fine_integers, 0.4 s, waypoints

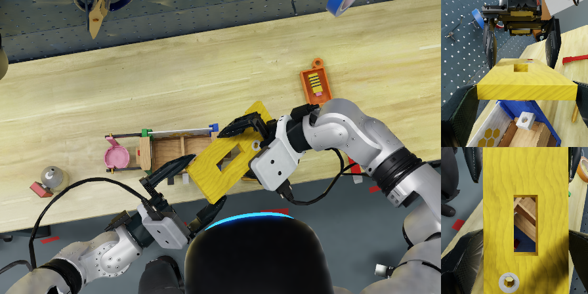R 239 -7 140, -7 80 -60, 74 44 50, 70. L 203 44 143, 53 -85 0, -74 -46 -50, 80. Camera 103 32 1029, 17 -2 -99, -11 -99 0
23873,-670,13961,-9793,-22864,-10975,6984,20298,4398,14320,14468,-13928,19432,7956

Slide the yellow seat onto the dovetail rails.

23481,-157,14490,-10518,-22727,-10595,2918,18227,9296,15645,14473,-15269,18847,7998
